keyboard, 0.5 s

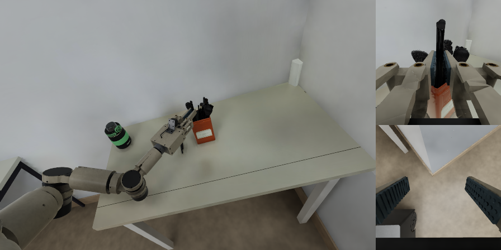R 472 827 -91, 22 91 34, 87 -2 -50, 76. L -100 444 495, 55 7 83, 83 2 -55, 10. Base. Head 32 50. Camera 624, -18 70 69, 97 25 0

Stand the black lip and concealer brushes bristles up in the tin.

L> d7 f25 w4 k2 j2 z20
